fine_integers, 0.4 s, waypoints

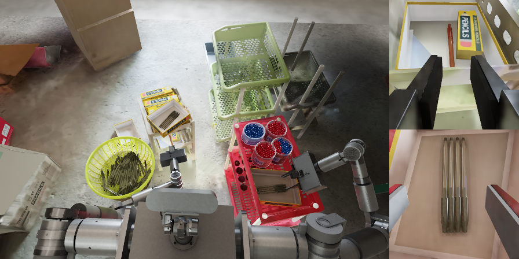R 292 -424 669, -8 53 -84, 99 14 -1, 52. L 599 141 385, 84 18 -52, 26 -96 8, 18. Camera -109 -34 1700, 54 3 -84, 4 -100 0
29173,-42425,66856,-17554,-20081,-5045,5212,59904,14147,38519,-26538,-4217,-15144,1817

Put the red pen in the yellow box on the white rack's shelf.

29382,-42518,66915,-17532,-20148,-5081,5218,59698,14251,38418,-26538,-4222,-15138,1776
